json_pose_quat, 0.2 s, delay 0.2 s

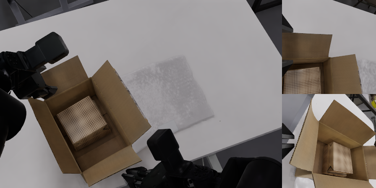R 316 33 126, 47 59 -66, 51 -79 -34, 9. L 590 163 177, 33 -30 -90, -94 -23 -27, 51. Camera 144 62 926, 41 -13 -90, -30 -95 0
{"right": {"position": [0.316, 0.033, 0.126], "rotation": [0.262, -0.891, -0.191, -0.318], "gripper": 0.009}, "left": {"position": [0.590, 0.163, 0.177], "rotation": [0.011, 0.750, -0.621, 0.228], "gripper": 0.051}}

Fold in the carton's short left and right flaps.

{"right": {"position": [0.317, 0.037, 0.124], "rotation": [0.260, -0.891, -0.195, -0.319], "gripper": 0.008}, "left": {"position": [0.602, 0.166, 0.175], "rotation": [0.013, 0.750, -0.620, 0.231], "gripper": 0.050}}
